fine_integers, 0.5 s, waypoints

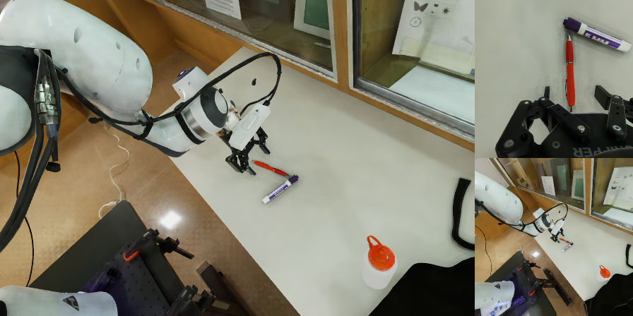R 569 55 19, 7 -34 -94, -98 -20 0, 76. Camera 386 -393 700, 17 60 -78, 70 -63 -33
56933,5480,1923,22452,-18269,4025,7608

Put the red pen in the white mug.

57049,5525,2125,22555,-18147,3941,3290
